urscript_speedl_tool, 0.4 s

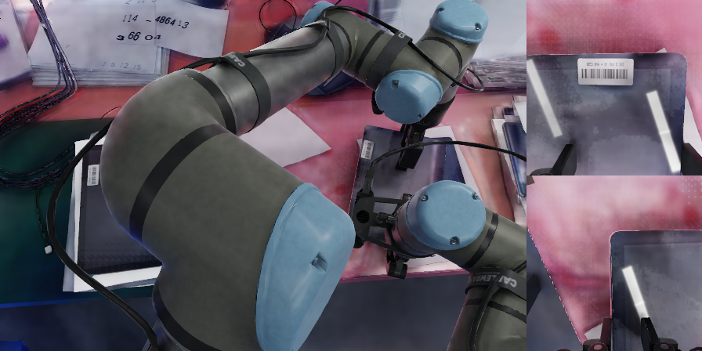R 229 761 270, 7 96 26, 24 -27 93, 27. L 274 769 457, -2 100 -8, 25 8 96, 85. Camera 826, 0 89 46, 100 0 0

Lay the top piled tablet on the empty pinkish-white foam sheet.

speedl(in_tool([0.023, -0.005, -0.005, 0.00, 0.04, -0.16]), a=5) # right
rq_move(179) # right
speedl(in_tool([0.051, -0.008, -0.002, 0.00, 0.00, -0.16]), a=5) # left
rq_move(10) # left
